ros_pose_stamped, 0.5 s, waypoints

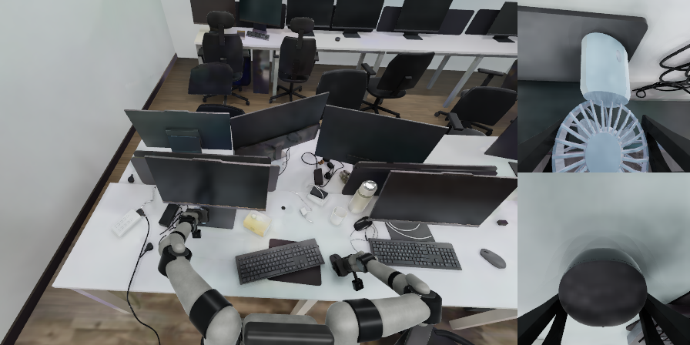R 354 -341 21, 26 11 -96, -40 91 0, 64. L 562 381 91, 67 5 -74, -7 100 0, 66. Camera -50 76 1176, 64 1 -77, 5 -100 3
right_pose: {position: {x: 0.3536, y: -0.3410, z: 0.0205}, orientation: {x: -0.204, y: 0.968, z: 0.029, w: 0.140}}
right_gripper: {position: 0.0635}
left_pose: {position: {x: 0.5624, y: 0.3815, z: 0.0913}, orientation: {x: -0.033, y: 0.932, z: 0.012, w: 0.361}}
left_gripper: {position: 0.0656}

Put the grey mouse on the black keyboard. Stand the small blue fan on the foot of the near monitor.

right_pose: {position: {x: 0.3537, y: -0.3415, z: 0.0256}, orientation: {x: -0.204, y: 0.969, z: 0.029, w: 0.139}}
right_gripper: {position: 0.0590}
left_pose: {position: {x: 0.5624, y: 0.3819, z: 0.0907}, orientation: {x: -0.032, y: 0.932, z: 0.012, w: 0.360}}
left_gripper: {position: 0.0898}
